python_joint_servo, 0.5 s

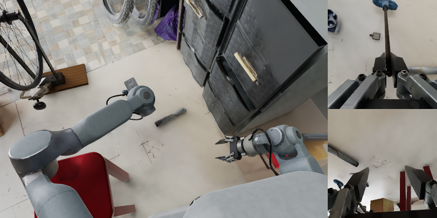R joints -91 61 40 122 154 23 79, 256 -183 242, 16 52 -84, -96 29 -1, 59. L joints -4 -60 65 -86 -135 3 -65, 555 106 217, 37 6 -93, 30 -95 6, 8. Camera 114 81 1194, 37 -8 -93, -21 -98 0
right.servo_j([-1.586, 1.063, 0.694, 2.138, 2.694, 0.394, 1.373])
right.gripper.move(0.059)
left.servo_j([-0.067, -1.042, 1.143, -1.495, -2.358, 0.053, -1.133])
left.gripper.move(0.008)

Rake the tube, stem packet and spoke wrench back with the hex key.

right.gripper.move(0.060)
left.servo_j([-0.006, -1.179, 1.182, -1.300, -2.152, 0.035, -1.031])
left.gripper.move(0.000)
